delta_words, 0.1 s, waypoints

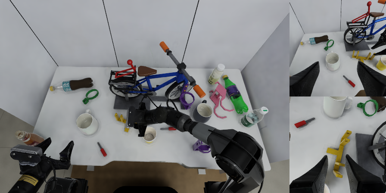R -65 712 273, -61 77 18, 3 -21 98, 34. L -295 558 134, 13 48 87, 99 -1 -14, 74. Camera 850, -1 87 49, 100 1 0

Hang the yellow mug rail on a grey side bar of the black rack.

R left 27 down 19 away 35 tipnear 9 cw 13 tipleft 8 close 1 L up 1 away 1 cw 1 open 1
